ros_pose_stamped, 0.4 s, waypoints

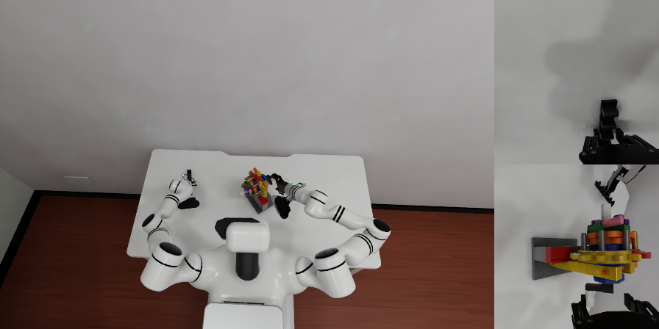R 432 -105 197, 58 38 -72, 59 41 70, 61. L 503 331 19, 49 11 -87, -17 98 3, 31. Camera -157 -18 1373, 50 3 -87, 4 -100 -2
right_pose: {position: {x: 0.4320, y: -0.1052, z: 0.1971}, orientation: {x: 0.434, y: 0.819, z: 0.330, w: 0.180}}
right_gripper: {position: 0.0610}
left_pose: {position: {x: 0.5026, y: 0.3311, z: 0.0188}, orientation: {x: -0.079, y: 0.963, z: 0.038, w: 0.256}}
left_gripper: {position: 0.0308}

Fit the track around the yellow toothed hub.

right_pose: {position: {x: 0.4320, y: -0.1054, z: 0.1969}, orientation: {x: 0.434, y: 0.819, z: 0.329, w: 0.180}}
right_gripper: {position: 0.0620}
left_pose: {position: {x: 0.5043, y: 0.3304, z: 0.0168}, orientation: {x: -0.079, y: 0.963, z: 0.034, w: 0.256}}
left_gripper: {position: 0.0000}
